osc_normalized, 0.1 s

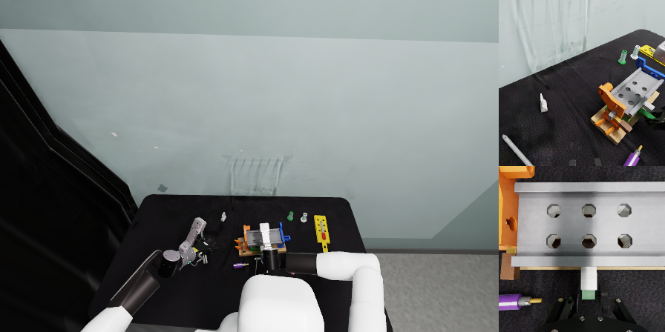R 446 -3 52, 47 8 -88, 16 -99 -1, 25. L 432 234 178, 66 -42 -62, -54 -84 0, 23. Camera -79 65 1197, 70 2 -71, 5 -100 3

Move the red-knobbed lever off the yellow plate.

[-0.014, -0.051, 0.085, 0.007, 0.008, -0.010, 0.26, 0.000, 0.000, 0.000, 0.000, 0.000, 0.000, 0.32]
